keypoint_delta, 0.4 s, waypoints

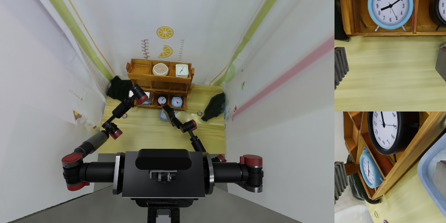R -13 1178 419, -43 59 68, 31 81 -50, 69. L -161 1083 447, 2 99 16, 100 0 -9, 70. Camera 1267, 1 95 32, 100 -1 0

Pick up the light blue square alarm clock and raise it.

R498510502499496504501504499 L500500500
